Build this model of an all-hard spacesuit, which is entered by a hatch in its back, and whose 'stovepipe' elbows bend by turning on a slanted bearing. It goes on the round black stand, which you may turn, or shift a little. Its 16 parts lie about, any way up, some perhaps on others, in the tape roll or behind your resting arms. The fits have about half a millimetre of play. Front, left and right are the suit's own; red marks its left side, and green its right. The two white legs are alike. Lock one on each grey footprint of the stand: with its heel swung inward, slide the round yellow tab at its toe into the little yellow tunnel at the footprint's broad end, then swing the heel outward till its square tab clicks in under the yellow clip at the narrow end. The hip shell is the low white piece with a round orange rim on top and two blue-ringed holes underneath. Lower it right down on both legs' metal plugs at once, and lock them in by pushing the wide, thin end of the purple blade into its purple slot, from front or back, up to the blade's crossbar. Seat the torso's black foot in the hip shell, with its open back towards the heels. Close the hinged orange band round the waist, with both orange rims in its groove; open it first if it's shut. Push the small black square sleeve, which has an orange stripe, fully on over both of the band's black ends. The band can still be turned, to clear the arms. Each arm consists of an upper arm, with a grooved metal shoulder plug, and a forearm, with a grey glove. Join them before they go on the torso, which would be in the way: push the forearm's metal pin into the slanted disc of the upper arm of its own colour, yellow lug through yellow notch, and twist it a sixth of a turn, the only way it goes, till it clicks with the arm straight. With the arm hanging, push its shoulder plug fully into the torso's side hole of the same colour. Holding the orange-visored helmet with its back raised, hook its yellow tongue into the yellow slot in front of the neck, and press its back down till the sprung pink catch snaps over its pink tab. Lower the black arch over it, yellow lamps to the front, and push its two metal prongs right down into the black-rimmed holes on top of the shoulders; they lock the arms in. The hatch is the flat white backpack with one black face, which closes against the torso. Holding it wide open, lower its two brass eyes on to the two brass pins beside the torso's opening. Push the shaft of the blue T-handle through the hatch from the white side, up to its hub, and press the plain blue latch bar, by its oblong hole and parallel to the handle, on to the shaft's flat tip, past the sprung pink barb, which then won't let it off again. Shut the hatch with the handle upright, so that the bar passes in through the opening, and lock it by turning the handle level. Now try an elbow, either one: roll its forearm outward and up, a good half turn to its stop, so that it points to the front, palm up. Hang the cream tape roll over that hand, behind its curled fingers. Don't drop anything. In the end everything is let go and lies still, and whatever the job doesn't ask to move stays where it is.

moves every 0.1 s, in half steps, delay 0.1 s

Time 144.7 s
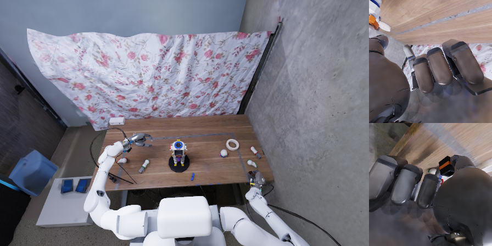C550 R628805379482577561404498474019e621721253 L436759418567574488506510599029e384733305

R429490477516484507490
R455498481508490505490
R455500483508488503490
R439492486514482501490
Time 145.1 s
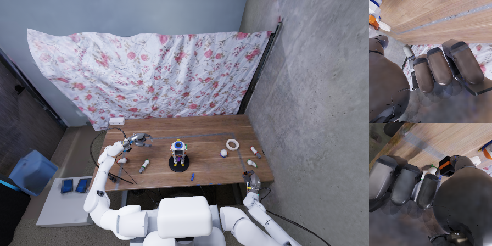C550 R616802377474570566407499464019e618721247 L436759418567574488506510599029e384733305

R433496481512482501490e486510477
R433500481512482499490e483514479
R431498487514480499490
R438498492512480499490
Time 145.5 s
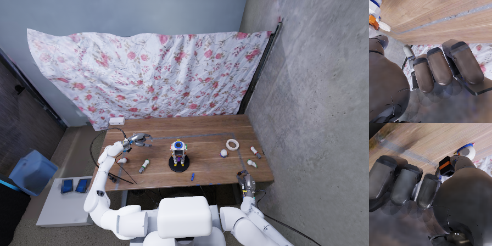C550 R602799375465563569413505451019e617722245 L436759418567574488506510599029e384733305

R438500492512480497490
R432498493515476493490e486524497
R440502494510480495490e483526491
R448502498510482495490
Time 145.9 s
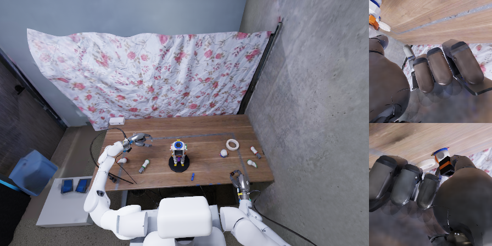C550 R589798374456559568423514438019e616725246 L436759418567574488506510599029e384733305

R436496502513476491490
R448498500509482493490
R448500500509482489490e490522501
R434498502513474485490e488526505
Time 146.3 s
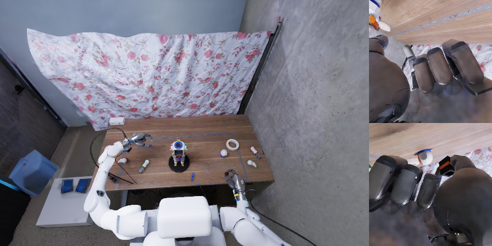C550 R577798374451557565435525428019e615728248 L436759418567574488506510599029e384733305

R456498503509484493490
R458498505507484488490
R438496504509476481490
R456496505507484488490e495512510
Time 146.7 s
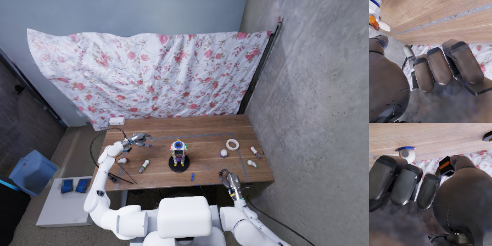C550 R566797374447559561450537422019e615731250 L436759418567574488506510599029e384733305

R458496505507484486490e495514508
R444494504509478481490
R435490508512474477490
R431488507510472475490
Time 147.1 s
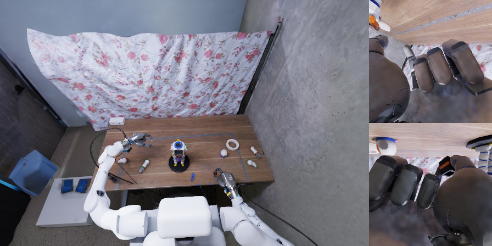C550 R556796375446562557468547418019e616732254 L436759418567574488506510599029e384733305

R433488507508474472490
R433484507510474473490
R435482506510476473490
R437484506508478472490
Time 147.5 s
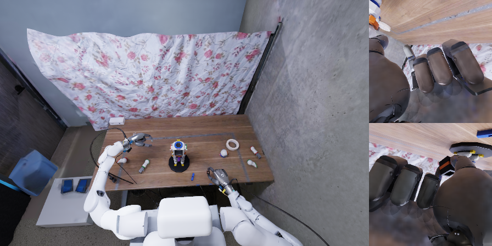C550 R543795376451570551494556417019e619730261 L436759418567574488506510599029e384733305

R437482506508478472490
R437482506508478470490
R439480506508478468490
R439478506510478471490
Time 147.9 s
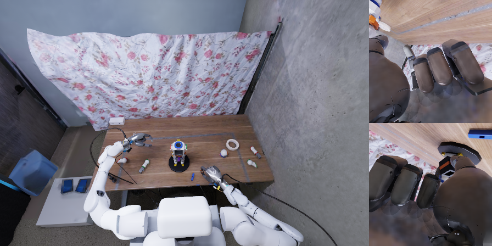C550 R532793377460579547520558421019e622728269 L436759418567574488506510599029e384733305

R441478506510480471490
R443480506508480468490e500506532
R443476506510480469490e496514530
R443472508510482471490
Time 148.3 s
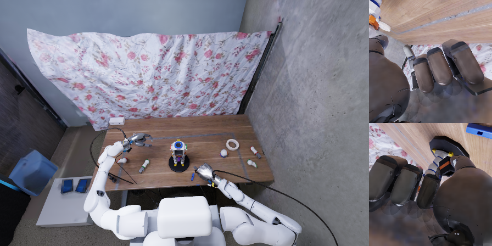C550 R522791378474584547545554429019e622728277 L436759418567574488506510599029e384733305

R443472506510484471490
R443472506512482469490
R444472504512482469490
R443472506512482471490e475542548
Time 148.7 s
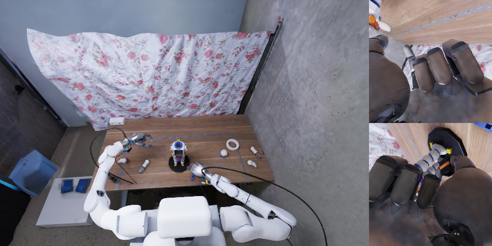C550 R513788379490586551565544438019e620732286 L436759418567574488506510599029e384733305

R441470506514482471490e468548552
R443468508514484471490
R443468508516484471490
R443468508516482471490
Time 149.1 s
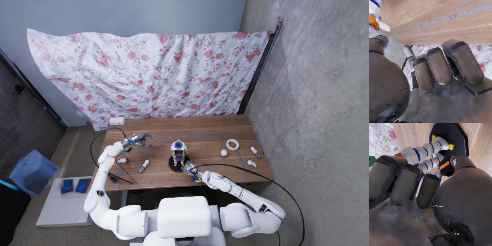C550 R504785381505582558580531449019e614740297 L436759418567574488506510599029e384733305

R441468506516482473490
R443466508520482473490
R443470506520482471490
R443472506520482471490
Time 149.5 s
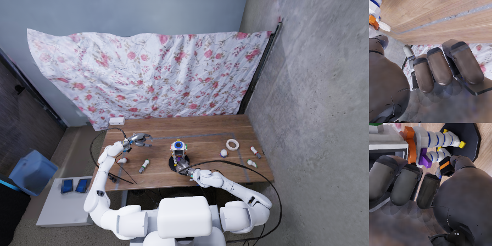C550 R496781382515572568591517462019e603747310 L436759418567574488506510599029e384733305

R447472508520484477490
R455476507517486481490
R466482504515488485490
R478490502509492493490
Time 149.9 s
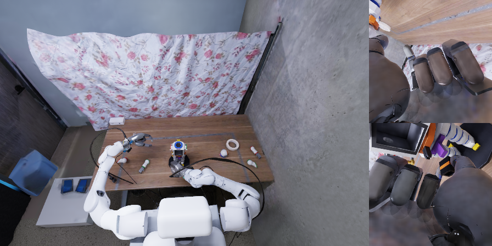C550 R488777384519560578596506472019e594749320 L436759418567574488506510599029e384733305

R484494505506494494490
R487494509508496495490
R485492507508496495490
R486494505506494494490
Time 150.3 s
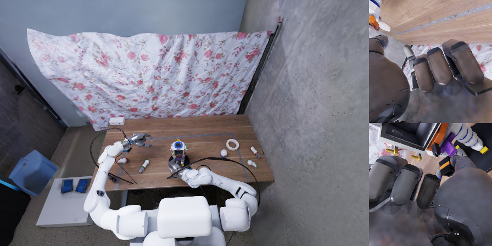C550 R486776386519555581597504475019e591749323 L436759418567574488506510599029e384733305

R485494507506494494490
R487492509508496495490
R490494505504498496490
R494498500
